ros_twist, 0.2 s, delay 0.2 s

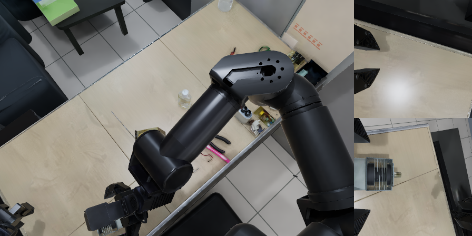R 296 162 121, 15 55 -82, 97 -26 0, 103. L 443 361 132, 17 6 -98, 32 -95 0, 32. Camera 212 -8 904, 26 -19 -95, -59 -81 0

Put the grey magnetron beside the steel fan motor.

right_twist: {linear: {x: 0.005, y: 0.013, z: -0.023}, angular: {x: -0.01, y: 0.01, z: 0.00}}
right_gripper: {position: 0.103}
left_twist: {linear: {x: 0.000, y: 0.000, z: 0.000}, angular: {x: 0.00, y: 0.00, z: 0.00}}
left_gripper: {position: 0.032}
